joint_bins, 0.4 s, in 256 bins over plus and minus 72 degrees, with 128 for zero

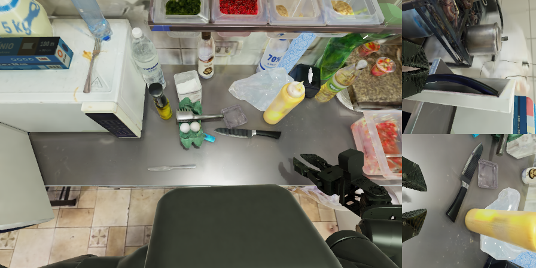R joints 50 -22 -43 -156 -23 61 35, 267 -341 142, 62 25 -74, 37 -93 0, 29. L joints 92 11 26 -97 72 -53 -29, -56 609 176, 83 49 -27, 51 -86 1, 0. Camera 131 25 813, 32 -1 -95, 0 -100 1

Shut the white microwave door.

128 128 128 128 128 128 128 80 127 149 134 131 139 134 138 1
